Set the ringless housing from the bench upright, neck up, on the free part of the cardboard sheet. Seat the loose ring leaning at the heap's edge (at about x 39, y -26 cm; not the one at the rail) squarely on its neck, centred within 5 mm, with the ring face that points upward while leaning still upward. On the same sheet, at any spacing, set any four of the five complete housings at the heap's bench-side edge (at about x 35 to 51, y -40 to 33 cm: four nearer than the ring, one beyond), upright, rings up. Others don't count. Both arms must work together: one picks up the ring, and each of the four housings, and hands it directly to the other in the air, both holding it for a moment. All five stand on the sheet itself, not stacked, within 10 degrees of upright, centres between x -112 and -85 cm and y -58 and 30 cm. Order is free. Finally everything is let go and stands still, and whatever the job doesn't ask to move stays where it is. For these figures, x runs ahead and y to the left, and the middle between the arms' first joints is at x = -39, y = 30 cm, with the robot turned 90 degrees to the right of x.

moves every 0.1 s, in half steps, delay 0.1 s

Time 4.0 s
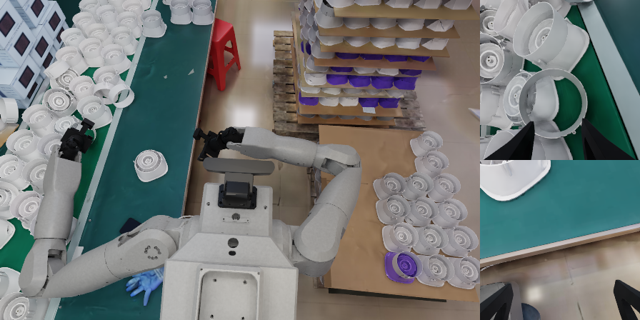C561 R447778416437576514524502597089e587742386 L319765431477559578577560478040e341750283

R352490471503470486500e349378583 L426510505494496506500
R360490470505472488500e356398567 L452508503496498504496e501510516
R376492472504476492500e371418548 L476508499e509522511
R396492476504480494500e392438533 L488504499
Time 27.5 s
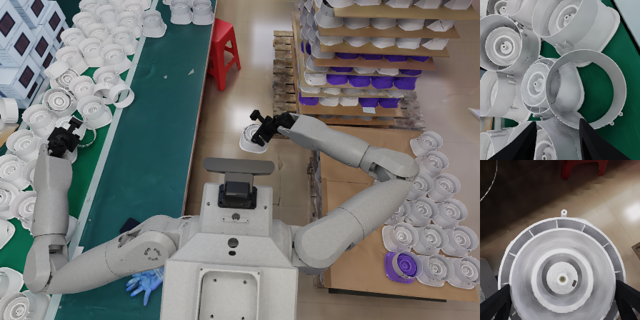C561 R517781442453582533557500582089e629722359 L308766432475559577575562477036e342753286

R571520518498522500490e526522458
R573522518500522502490e524524458
R575534513498520500490
R575540509496520498490
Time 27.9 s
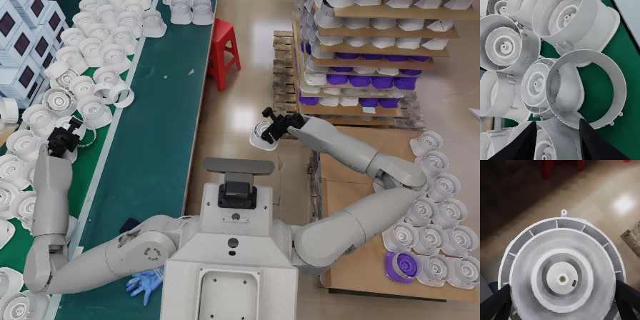C561 R530783447458581540568499573089e633725352 L308766432475559577575562477036e342753286

R573534516496520500490
R571528518498520502490
R571526520500522500490
R573528520500522500490
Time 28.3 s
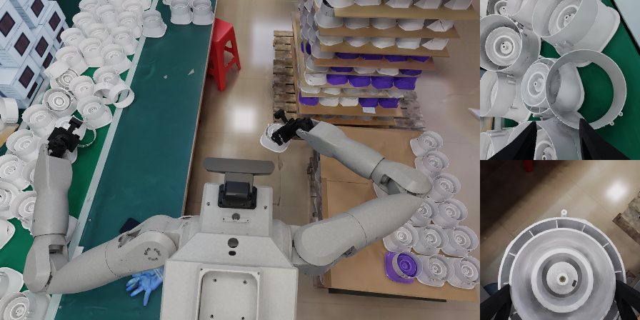C561 R544789450464582545578499563089e636727347 L308766432475559577575562477036e342753286

R569530518498520500490
R569532518498520500490
R569532518498520500490e507518478
R569532518498520500490e507518480
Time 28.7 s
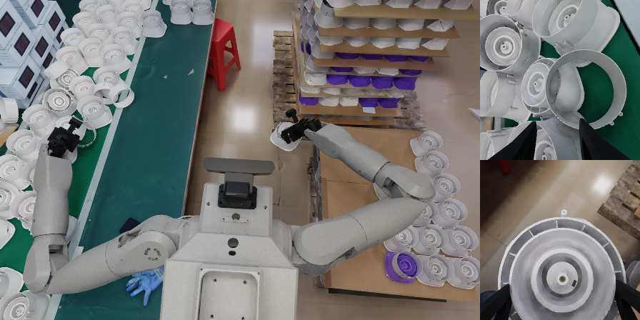C561 R557793455470582550586500552089e638728343 L308766432475559577575562477036e342753286

R571536514498520500490
R571542512496520500490
R571534516498520500490
R569532518500520500490
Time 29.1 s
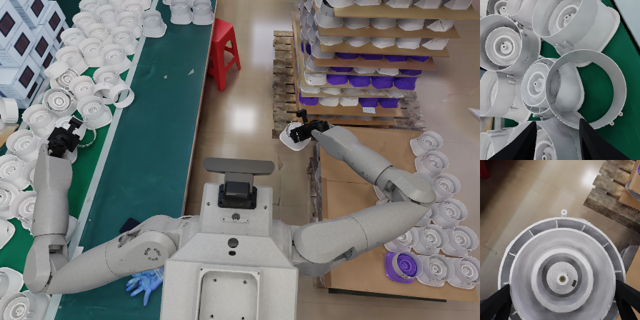C561 R571800459477582552592500540089e639730340 L308766432475559577575562477036e342753286

R567530518500520500490
R569530520498520500490
R569530520498520500490
R569530518500520500490
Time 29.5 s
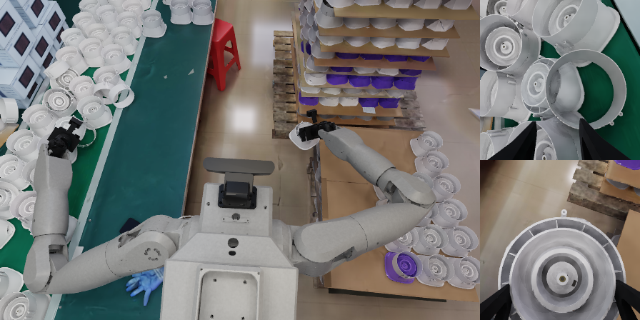C561 R584805463485582555596500527089e639731339 L308766432475559577575562477036e342753286

R567532518500520500490
R565532516498518500490
R567532518498520500490
R565530520500520500490
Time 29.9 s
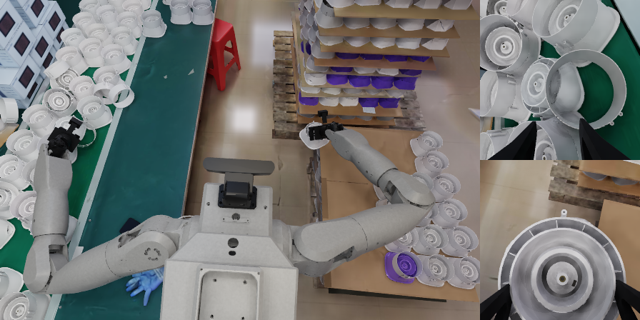C561 R599811466493582556599500513089e639733338 L308766432475559577575562477036e342753286

R559530520500518500490
R555534519498518500490e488526507
R557536519498520500490e486530507
R557548513498520500490
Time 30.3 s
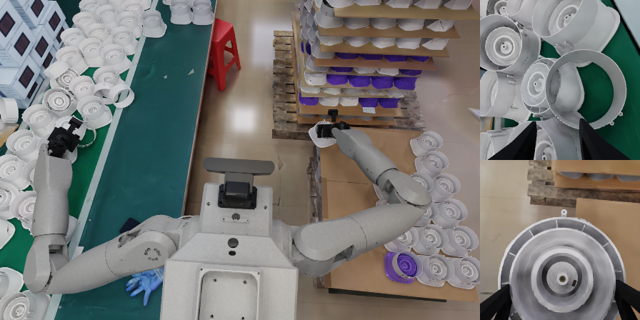C561 R612813473501581559600500498089e637736340 L308766432475559577575562477036e342753286

R554560505496518500490
R553560509498518502490
R551554511498518500490
R545556511498512500490
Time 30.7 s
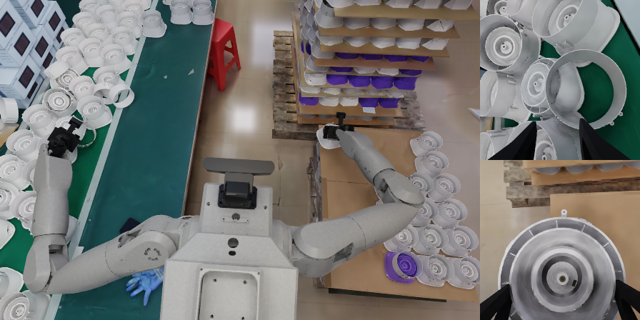C561 R624825473509582556599500485089e635741342 L308766432475559577575562477036e342753286

R541558514500508500490
R541560512
R537564508498504500490
R532566502498506500490
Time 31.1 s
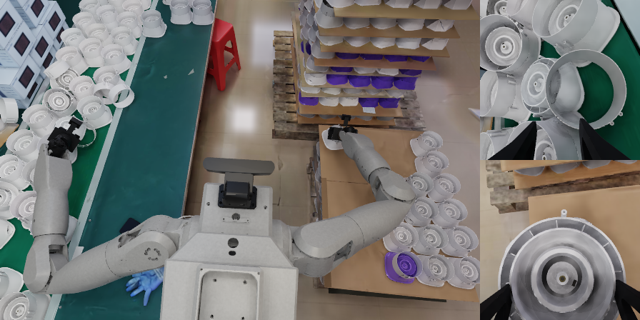C561 R633834477511581557598500480089e631746346 L308766432475559577575562477036e342753286

R524562503e473540514
R516550501498502500490e477534511
R508544498
R508536498498502500490
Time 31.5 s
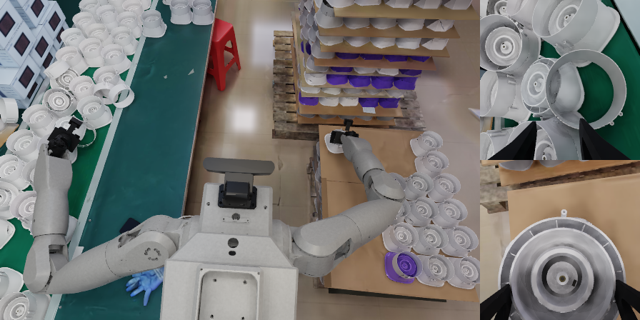C561 R638844477513582555598499478089e626751348 L308766432475559577575562477036e342753286

R508526502
R506520502
R504520500498502500490
R504520500
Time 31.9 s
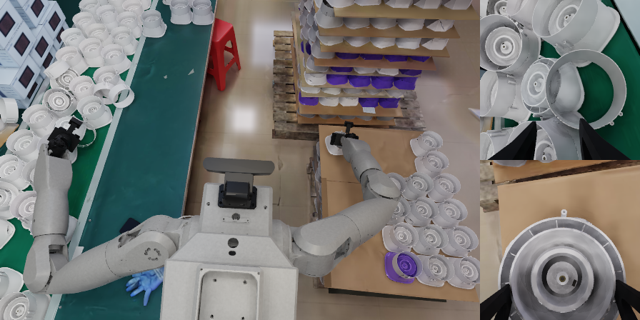C561 R640847477514582556597499476088e624753350 L308766432475559577575562477036e342753286

R502520500
R500520500
R502518498
R500512498
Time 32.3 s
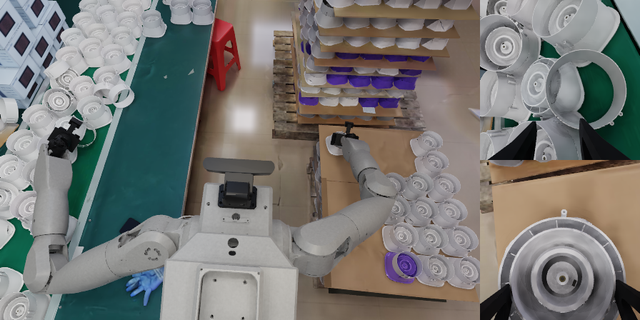C561 R641849478514582556597500476088e623754352 L308766432475559577575562477036e342753286

R498508496
R498506496
R498506496
R498506498
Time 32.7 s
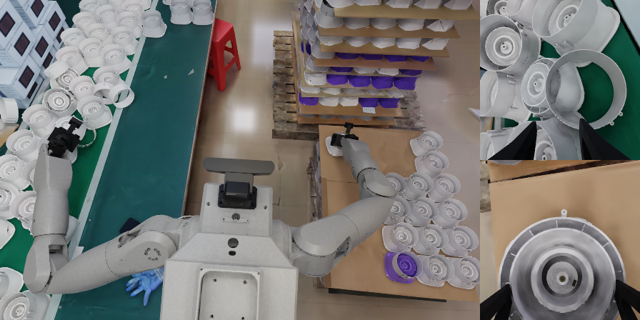C561 R641850478514582555597500476088e622755352 L308766432475559577575562477036e342753286

R498504498
R498504498
R498504498
R498504498
R498504498
R498504498
hold
R498522500 L489512525498500500500
R498542500 L479524551498500498500
R496538500 L483514547
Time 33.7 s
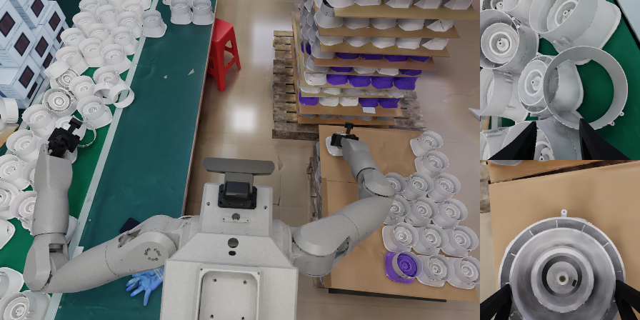C561 R642852479514581556597500475088e621756352 L306772435475562574577560476036e341752289

R490534497 L483494551502500500500
R496524500 L476500560502500498500
R502520502 L480516563
R500500500 L500500500500500500500
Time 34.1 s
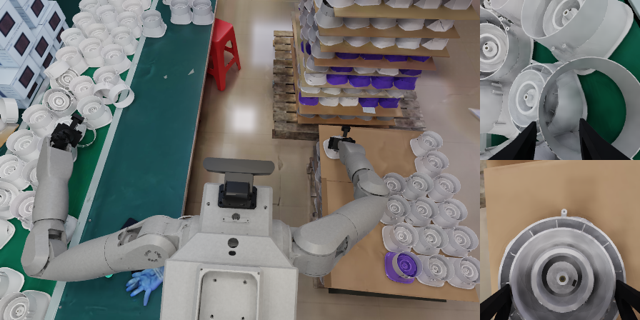C561 R639858478512582556597501477089e618758354 L303777445477564574578557475036e339749297

R500500500500500500490 L500500500500500500500
R482504499498496504490 L504516500
R506504498 L506536500494502496500
R506500498 L496494500
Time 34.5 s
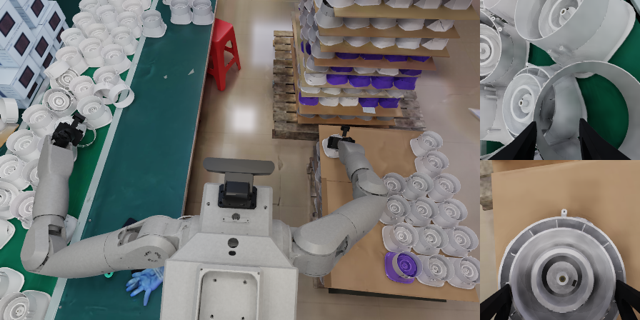C561 R639857479512582556597501477089e618759354 L304779445478564573578557474036e339748299

L496490502
L500494504
R502502496 L502496504
R500502496 L502496502
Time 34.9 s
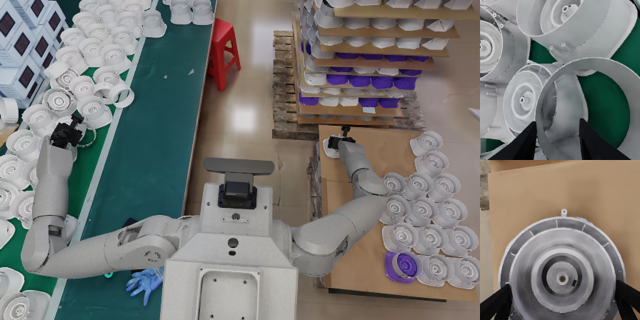C561 R639858478513582556597501477089e618759354 L303777445477564574578557475036e339748300

L500496502
hold
R502502498500500500514 L495498516
R502502498 L488496531502500502500
R500500500 L482492539
L480494539504500502500
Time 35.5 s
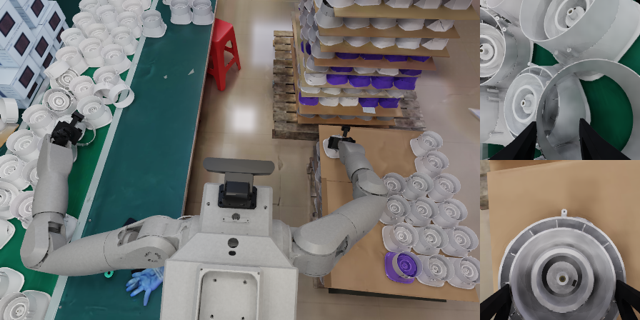C561 R639858478513582556597501477089e618759354 L301778449477563574578558475036e338746303

L478500529
L479502521
R502470498 L487500511502498500463
R502440498 L494492506502500500463
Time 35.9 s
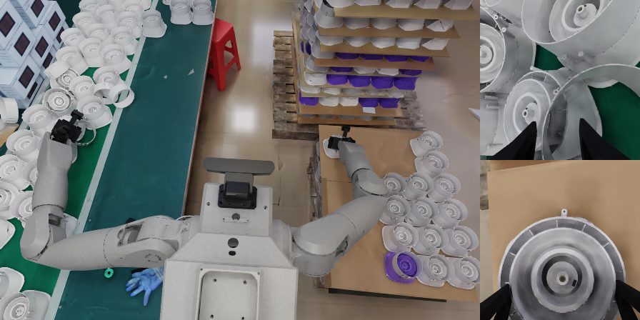C561 R638858478513582555597500477089e619758353 L297781453476563574578558476021e337744307

R502448500 L498490506502500500479
R520438507 L504498504500502500493
R518436503 L502498502500500500493
R504452502 L500494502500500500493
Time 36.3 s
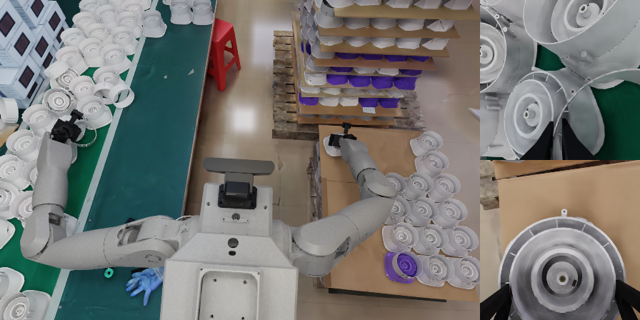C561 R638848477513583555597500478089e623754351 L297781453476562575578558476007e337744308

R504466504 L500494502
R506484502 L502486502
R500492502 L506480502
R502494502 L514456497
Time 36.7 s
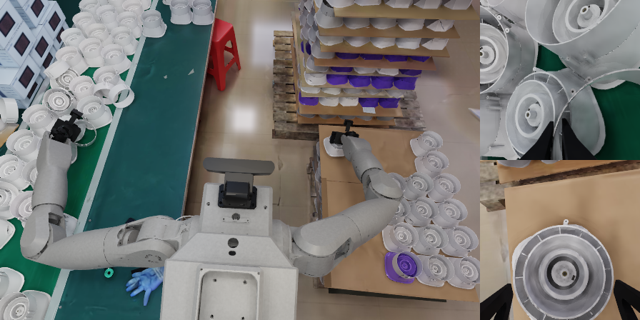C561 R638844478512582555598500478089e626751349 L297778453476562575578558477007e337744307

R502496502 L522444493
L524446493
L518460495
L512472495
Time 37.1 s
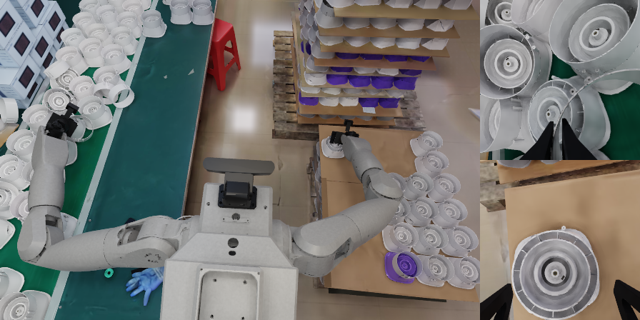C561 R638844478512582555598500478089e626751349 L300767452476561575578558477007e337742306

L508474498
L506476500
L506478502
L506482500
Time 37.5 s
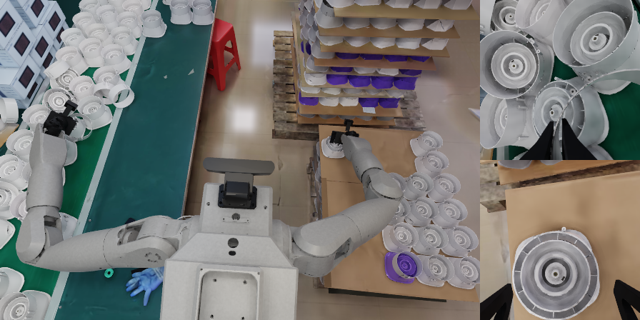C561 R638843478512582556598501478089e626751349 L301763452476562575578558477007e336742305

L504482500
L504484502
L504486502
L504484502
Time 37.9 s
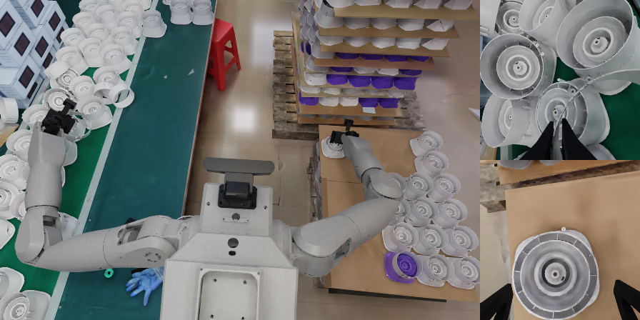C561 R639843478512582556597501478089e626751349 L301760451476562575578558477007e336741306

L504488502
L504494502
L504498500
hold
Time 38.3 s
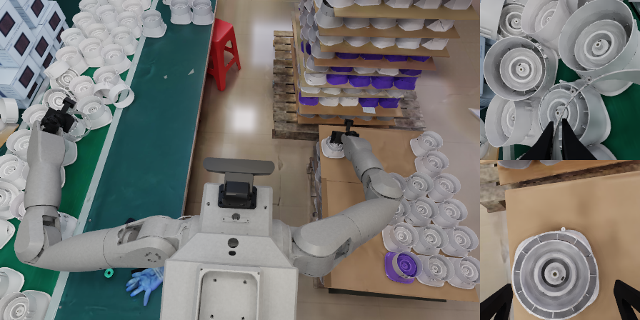C561 R639843478512582556597501478089e626751349 L301759451476562575578558477007e336740306

hold
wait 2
R476480499500492502500 L532498500498504494493
R454462503502484502500 L562498498493508488493
R460462504502486502500 L556496501493508490493
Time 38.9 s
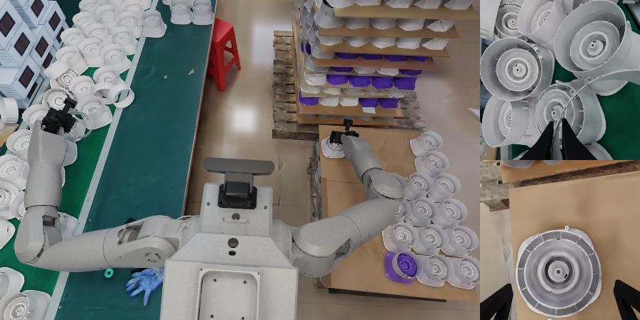C561 R634840478509582556598502482089e627750348 L307759451480565574580555473007e336740306

R460460504502488500495 L554496499493508490494
R452458501502484500495 L564496498493508488493
R444452501502482500500 L570496498491508487493
R446448505502482500500 L578496499491510487493
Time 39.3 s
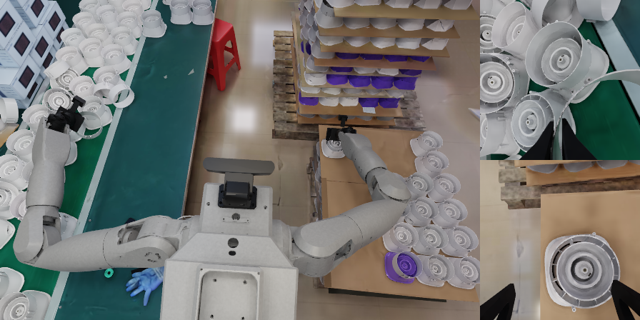C561 R625832479502581558600503492085e630746346 L319759450490570571582546466007e336739306

R446450503502480500500 L574494501491510489493
R446454499502480502500 L572494500493510488493
R446456495502482502494e509494487 L572494500493510486493
R443456493500482500494e509496487 L574492499491510485493e493468510
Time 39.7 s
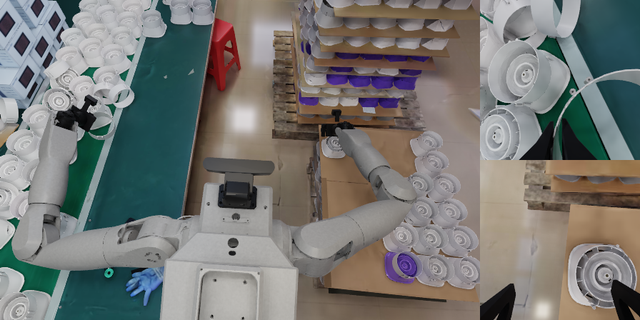C561 R614821480494580559600503506082e632742345 L334759450501575566584536458007e335736307

R441462492500482500500 L572490502491510487493e491462513
R439474482500480500500 L572494500491510491493
R437466482502480502500 L574500497491510489494
R443464481500480502500 L574500497491508487494
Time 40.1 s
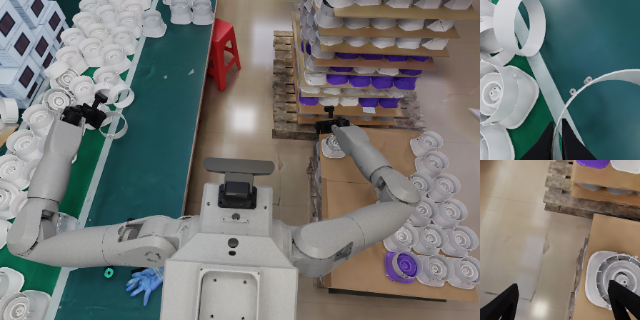C561 R601814477485580559598504519079e634740343 L349758449513578561583524450007e334731310

R445460485502482500493 L570496500491508487494
R441458486504482500493 L574488501493510486493e493456520
R439464480502480500500 L570484504493510488494e493452520
R438468476502480500500 L574498499491510489494
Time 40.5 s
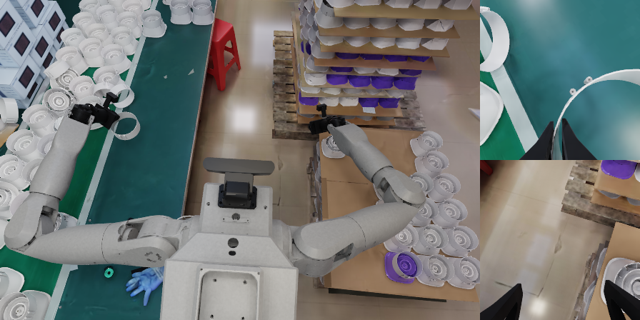C561 R589806474477579557595505532072e636738342 L363757449525579555583513445007e333726313

R440468474502482500500 L578508495489512489494
R442472469500482502500 L572498500493510488494
R440474470500482500494 L570492502496514494494
R442472469502482500494 L574488501500518498494
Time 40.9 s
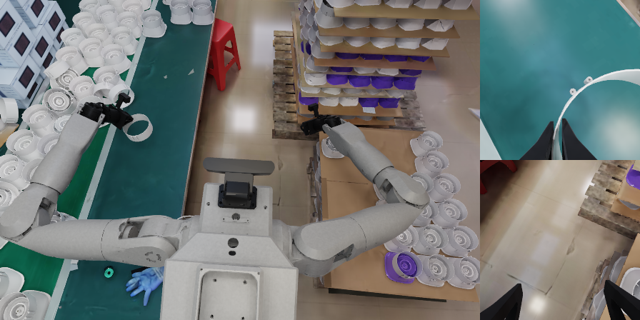C561 R578800469469578555590505543070e637735341 L378760448535581547579501438007e333718317

R440474468502480500500 L572494502500518498494
R440474466502480500500 L574502499500518500494
R442474465502482500500 L572510496498520502494
R442474467502482502500 L574508493498522502494
